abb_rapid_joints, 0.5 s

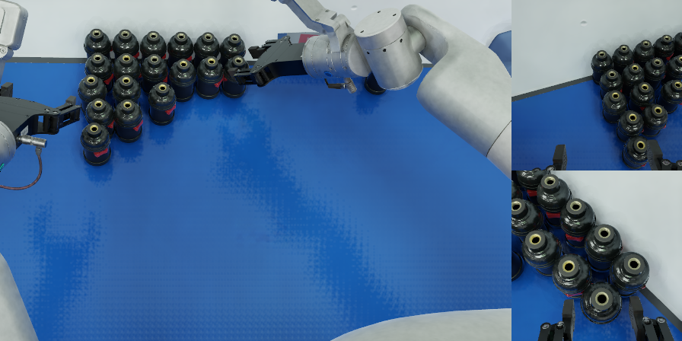R joints 54 14 -66 -57 44 36 14, 600 52 84, 45 55 -70, 77 -63 0, 46. L joints 1 10 -25 -115 22 53 -58, 463 333 177, 78 -20 -59, -24 -97 2, 71. Camera -1 203 857, 47 -17 -87, -8 -99 15
T_ROB_R: MoveAbsJ [54.1,13.9,-65.6,-57.1,43.9,35.6,14.2], vmax, fine, tool0;
T_ROB_R: g_MoveTo 46.4;
T_ROB_L: MoveAbsJ [1.1,9.6,-24.8,-114.9,22.5,53.5,-58.4], vmax, fine, tool0;
T_ROB_L: g_MoveTo 70.6;

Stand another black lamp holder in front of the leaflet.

T_ROB_R: MoveAbsJ [54.5,10.4,-66.6,-50.7,42.9,32.4,15.5], vmax, fine, tool0;
T_ROB_R: g_MoveTo 45.7;
